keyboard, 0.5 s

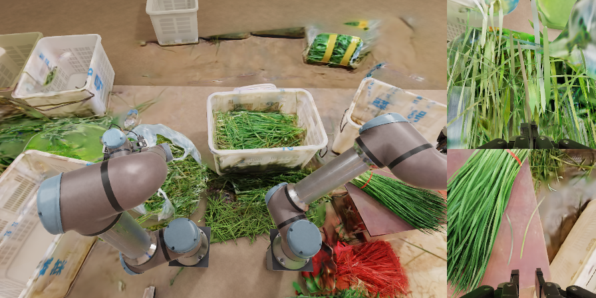R 948 888 542, 0 100 0, 3 0 100, 20. L -455 980 570, -13 96 26, 5 -26 96, 4. Camera 1438, -1 84 54, 100 1 0

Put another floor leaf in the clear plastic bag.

R> x1 L> f1 z15
